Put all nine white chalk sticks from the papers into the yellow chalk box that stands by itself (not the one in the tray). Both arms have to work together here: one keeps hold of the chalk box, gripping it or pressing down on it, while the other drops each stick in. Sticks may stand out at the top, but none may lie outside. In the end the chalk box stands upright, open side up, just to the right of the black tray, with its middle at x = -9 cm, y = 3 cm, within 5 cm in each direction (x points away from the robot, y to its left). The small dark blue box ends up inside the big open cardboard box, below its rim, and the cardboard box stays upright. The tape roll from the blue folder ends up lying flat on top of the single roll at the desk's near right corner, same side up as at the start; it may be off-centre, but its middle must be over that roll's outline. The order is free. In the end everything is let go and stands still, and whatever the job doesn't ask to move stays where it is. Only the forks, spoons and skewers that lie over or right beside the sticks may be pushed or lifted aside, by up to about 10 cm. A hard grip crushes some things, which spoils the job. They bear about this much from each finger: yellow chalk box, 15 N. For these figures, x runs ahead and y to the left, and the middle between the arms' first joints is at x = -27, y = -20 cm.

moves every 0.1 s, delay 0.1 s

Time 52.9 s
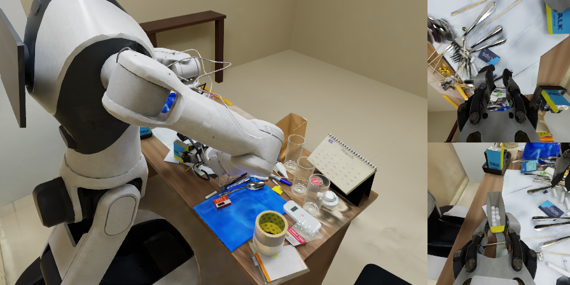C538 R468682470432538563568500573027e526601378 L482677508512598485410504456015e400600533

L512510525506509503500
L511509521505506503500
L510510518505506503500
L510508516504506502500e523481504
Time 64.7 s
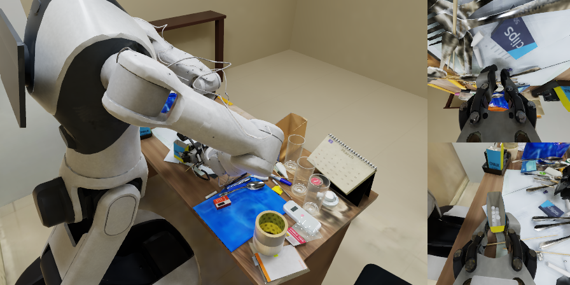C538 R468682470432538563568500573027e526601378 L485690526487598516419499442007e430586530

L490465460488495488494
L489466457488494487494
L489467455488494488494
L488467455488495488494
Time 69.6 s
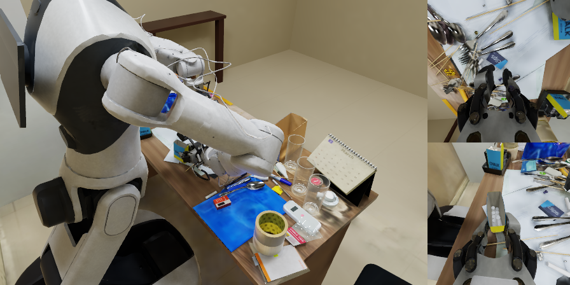C538 R468682470432538563568500573027e526601378 L488677511515596476412502452015e409584540

L512512525504506502500
L510512521503505502500
L509510517502504502500
L507508514502504501500e518491496
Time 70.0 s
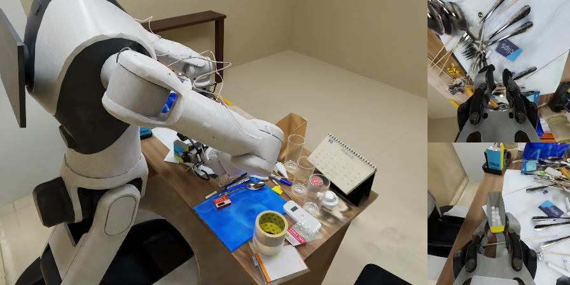C538 R468682470432538563568500573027e526601378 L492682520510597480408501460015e416585538

L505505510502503500500e516487498
L504504512503502501500
L504504509502502501500
L504504506501502501500
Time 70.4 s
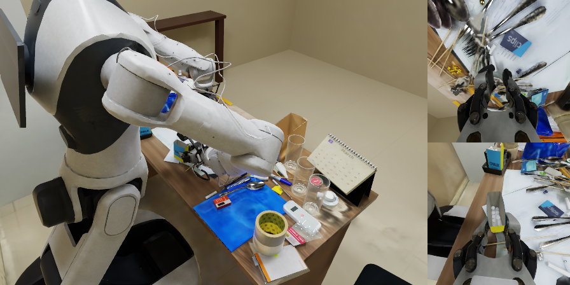C538 R468682470432538563568500573027e526601378 L494685525508598482407501464015e421582536

L503503505501502501500e513491497
L503503505501502501500e514488497
L503503508502503501500
L503503506
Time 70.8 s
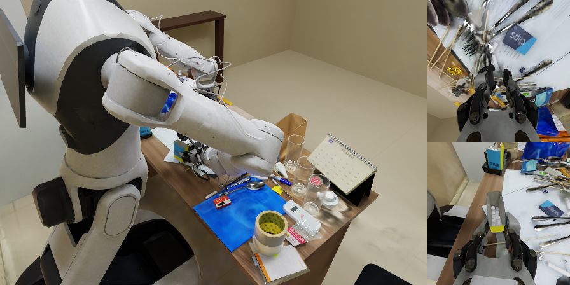C538 R468682470432538563568500573027e526601378 L495687527506598482406500466015e425580535

L502501502
Le504495499
Le504495500
hold
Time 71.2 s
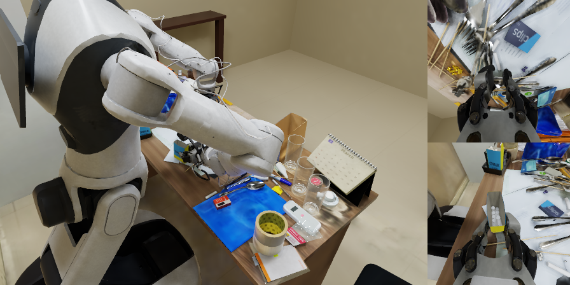C538 R468682470432538563568500573027e526601378 L495687528505598483406499467015e427580534

hold
hold
hold
hold
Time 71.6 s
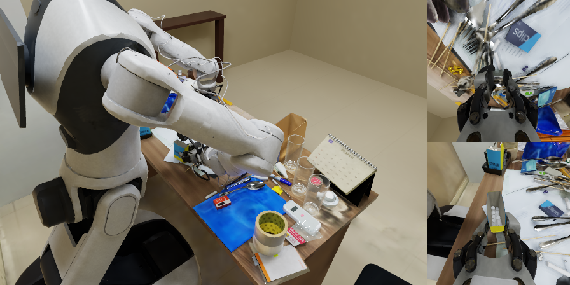C538 R468682470432538563568500573027e526601378 L495687528506598483406500467015e428579534

hold
hold
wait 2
L502506496502496500500
L503511492503493501500
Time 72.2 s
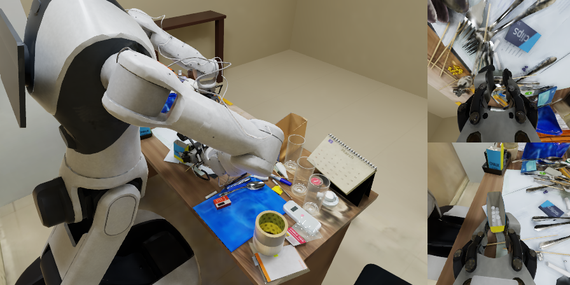C538 R468682470432538563568500573027e526601378 L496687528506598484406500466015e428579534

L502511489502495501500
L502510493501497501500
L500509497e509498495
L500508498500498500500e508497495
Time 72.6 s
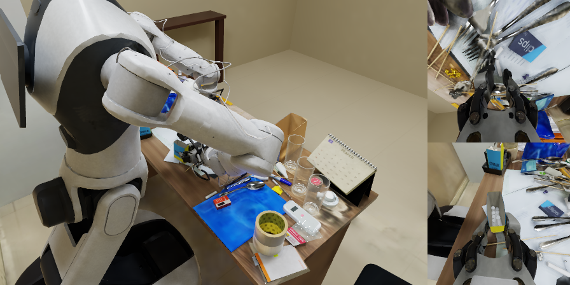C538 R468682470432538563568500573027e526601378 L497691525506599486409500460015e430581532

L499504502
L499504501
L500506500
L499508500
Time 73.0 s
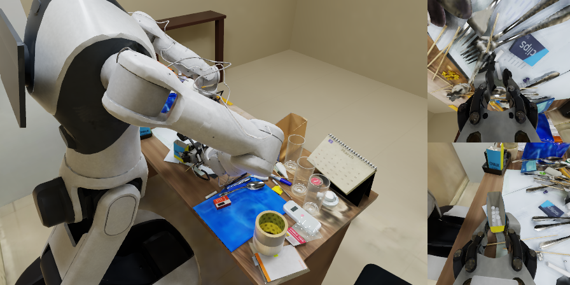C538 R468682470432538563568500573027e526601378 L497693525507599487409500458015e432581531

L497509499
L496508499501500501484e505499496
L495508498501500502484e505499497
L492507497500502502494
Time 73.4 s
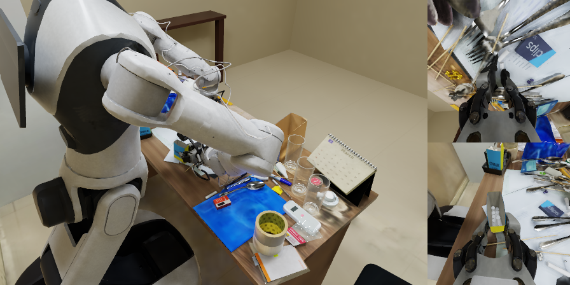C538 R468682470432538563568500573027e526601378 L499694525508599488409502457003e433581530

L495504496
L497502499
L498501501
L498501501
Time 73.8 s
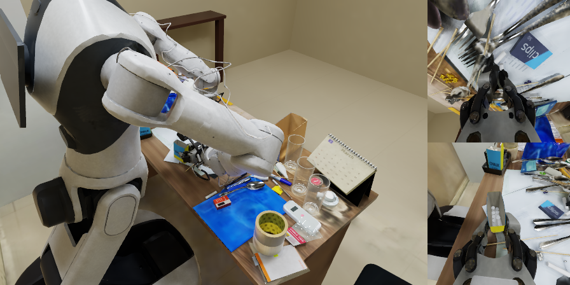C538 R468682470432538563568500573027e526601378 L497695524506599487409500459000e433581529

hold
hold
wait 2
L502499498500505500500
L503497496500510500500
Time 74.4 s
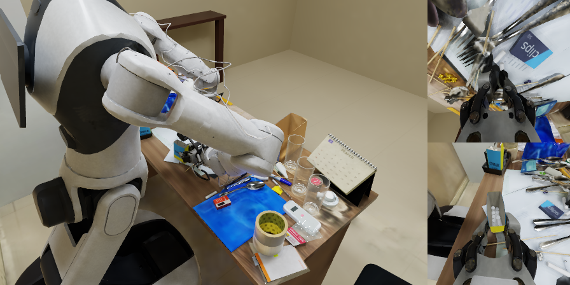C538 R468682470432538563568500573027e526601378 L497695524506599487408500460000e433581529

L507496496500509500500
L508496497500506500500
L510498498500503500500
L511499499e514496489
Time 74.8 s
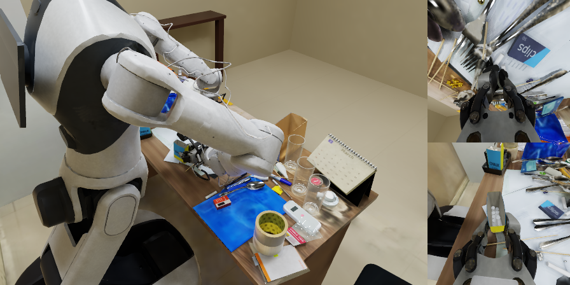C538 R468682470432538563568500573027e526601378 L499694523504599486405500470000e436581527

L511500502e514496489
L511499507
L510498507
L510499505
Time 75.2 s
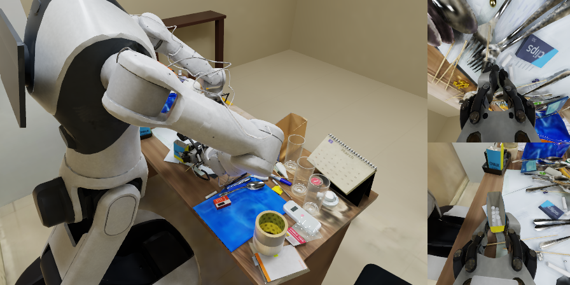C538 R468682470432538563568500573027e526601378 L502694524504599486404500471000e440580524

L510500505
L510500505
L502494502
L495488498e499479510
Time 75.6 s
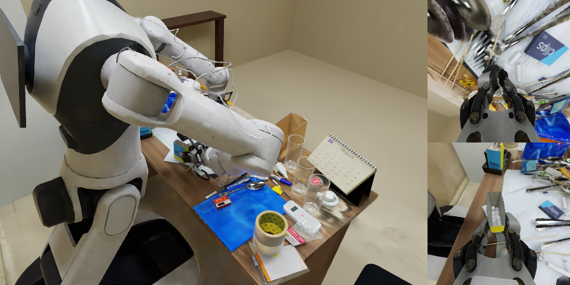C538 R468682470432538563568500573027e526601378 L505694526504599486404499471000e442581521

L490486497499495499500e493475518
L486488502500490499500
L483492502498488499518
L487493498497489499518
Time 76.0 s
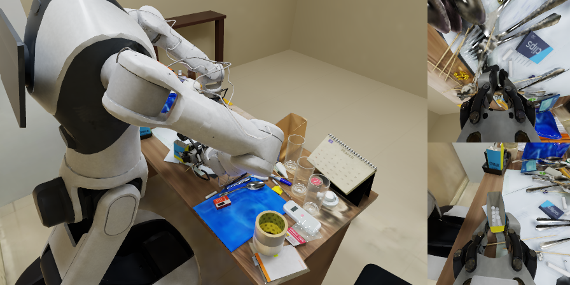C538 R468682470432538563568500573027e526601378 L501690525506599485408500461001e438574527

L490494499498491499514
L493495499499494499500
L495496500499495499500
L495496500498495499500
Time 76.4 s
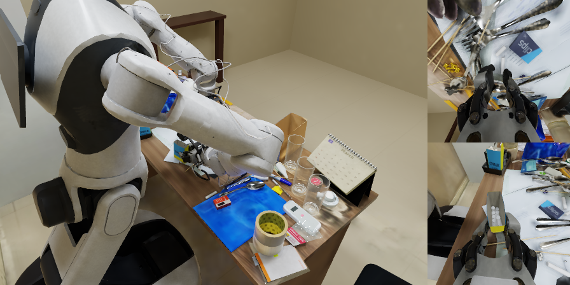C538 R468682470432538563568500573027e526601378 L496688525509598484413500450016e433572533

L495496500499495499500
L495497500499494499500
L496497499499495499500
L498497500
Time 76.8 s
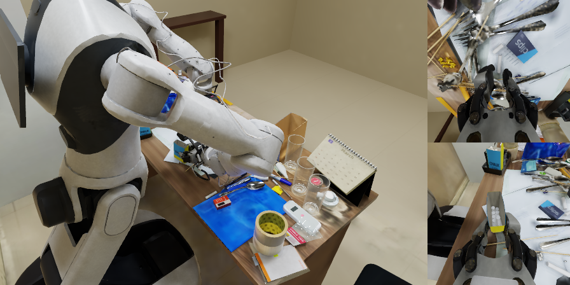C538 R468682470432538563568500573027e526601378 L494688525512598483417500444016e430570535

L501498500
L502498500
L502499500
L502499500
L502499500
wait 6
L502506496500506500500
L505512492500511500500
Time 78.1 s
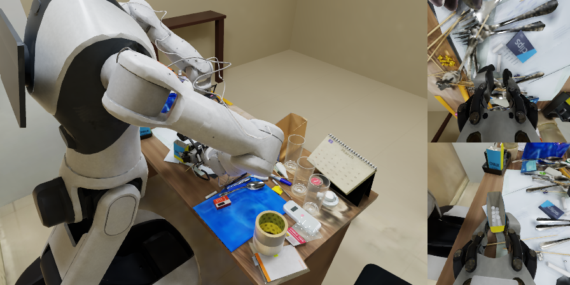C538 R468682470432538563568500573027e526601378 L494687524512598483417501444016e429570535

L502516492499509501500
L500515495500505501500
L499515499
L498515498
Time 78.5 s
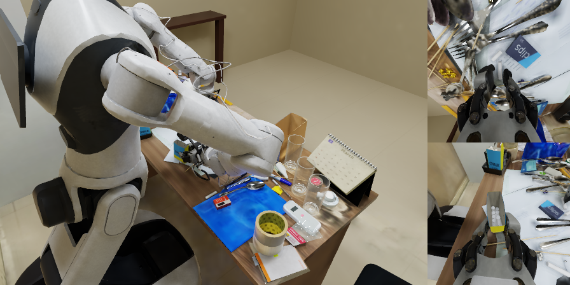C538 R468682470432538563568500573027e526601378 L496692522510598482412500453016e433574532

L497510500500500501484
L498504500500500500484
L499501499499500500492
L498501499499500500494
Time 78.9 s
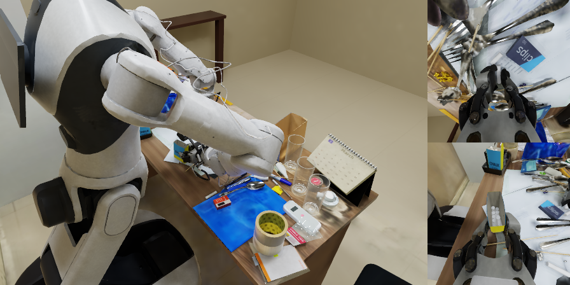C538 R468682470432538563568500573027e526601378 L496695522510598482412500453007e434576531

L498501500500500501494
L498501500500500500494
L498489498
L497478497
